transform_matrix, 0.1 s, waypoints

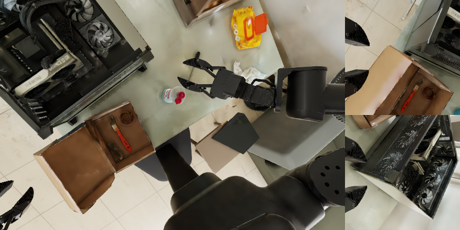R 348 -168 320, 65 45 -62, 67 -71 19, 42. L 289 408 325, 16 -25 -96, -85 -53 0, 42. Camera 361 21 870, -20 -15 -97, -48 -85 24
right matrix: 0.356 0.673 0.649 0.348 0.539 -0.715 0.445 -0.168 0.763 0.192 -0.617 0.320; gripper: 0.042
left matrix: 0.506 -0.848 0.156 0.289 -0.811 -0.529 -0.249 0.408 0.294 -0.001 -0.956 0.325; gripper: 0.042

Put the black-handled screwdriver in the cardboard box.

right matrix: 0.347 0.677 0.649 0.347 0.545 -0.709 0.448 -0.169 0.763 0.199 -0.615 0.320
left matrix: 0.494 -0.854 0.161 0.289 -0.816 -0.520 -0.254 0.407 0.301 -0.006 -0.954 0.325
